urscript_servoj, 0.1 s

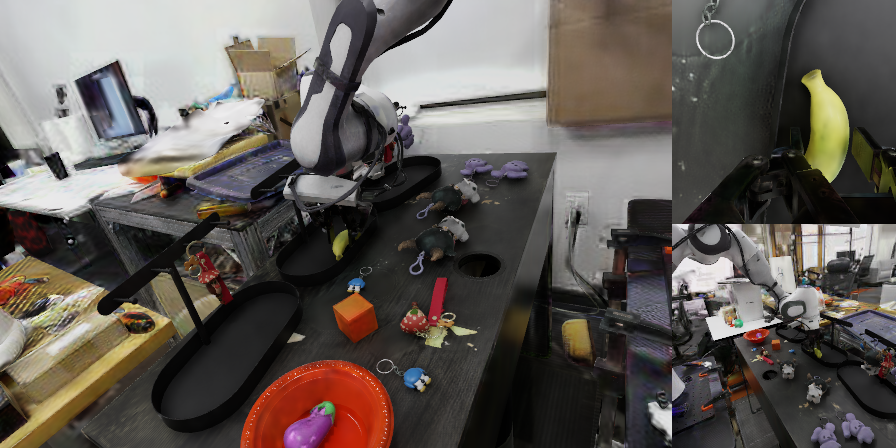R joints 12 47 -16 -101 23 155 62, 686 -44 28, 15 -1 -99, 98 15 15, 43. Camera 243 539 449, 54 -70 -46, -84 -50 -22
servoj([0.2048, 0.8243, -0.2774, -1.7601, 0.3968, 2.7015, 1.0808])
rq_move(132)

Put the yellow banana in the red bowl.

servoj([0.1742, 0.8371, -0.2451, -1.7528, 0.4116, 2.7362, 1.0490])
rq_move(133)
